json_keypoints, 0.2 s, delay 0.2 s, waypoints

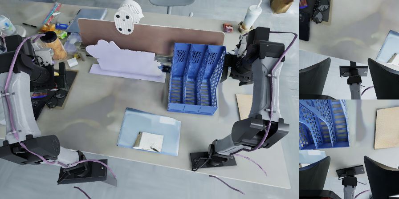R 275 -384 264, 40 -7 -91, -27 -96 -4, 78. L 276 357 295, 44 -1 -90, 2 -100 2, 87. Camera -143 -6 874, 50 -2 -86, -7 -100 -2
{"right": {"points": [226.7, -375.8, 373.7, 287.9, -336.8, 266.3, 261.7, -431.4, 262.0]}, "left": {"points": [222.7, 357.6, 402.4, 277.0, 303.0, 295.9, 275.2, 410.0, 293.9]}}

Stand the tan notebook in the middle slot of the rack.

{"right": {"points": [237.1, -398.8, 327.7, 299.4, -378.5, 217.8, 245.8, -449.5, 210.5]}}
